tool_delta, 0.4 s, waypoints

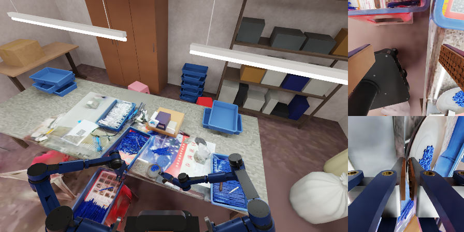R -76 1256 555, -60 60 54, -58 -78 22, 3. L -352 1177 501, 0 100 0, 32 0 95, 74. Camera 1298, 2 71 71, 100 -3 0

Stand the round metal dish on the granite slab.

R500499501501500499515 L500500500500500500502
